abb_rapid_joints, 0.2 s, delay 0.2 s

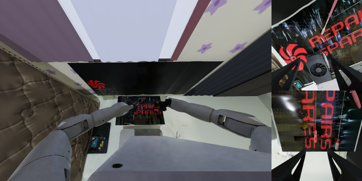R joints -36 -47 88 78 -5 -21 35, 417 -232 92, 0 20 -98, 100 2 0, 62. L joints 27 38 -78 -86 76 41 -33, 421 110 116, 20 -9 -98, -48 -88 -2, 89. Torso joints -499. Base. Camera 159 62 1027, 47 0 -88, 0 -100 0
T_ROB_R: MoveAbsJ [-36.0,-47.0,88.1,77.7,-5.2,-20.9,35.0], vmax, fine, tool0;
T_ROB_R: g_MoveTo 62.4;
T_ROB_L: MoveAbsJ [27.2,38.0,-77.9,-86.2,76.3,40.6,-33.4], vmax, fine, tool0;
T_ROB_L: g_MoveTo 89.3;
Set_torso [-498.9];
Set_base [0.0,0.0,0.0];

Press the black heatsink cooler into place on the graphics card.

T_ROB_R: g_MoveTo 63.0;
T_ROB_L: MoveAbsJ [27.2,38.1,-77.9,-86.2,76.4,40.5,-33.4], vmax, fine, tool0;
T_ROB_L: g_MoveTo 89.9;
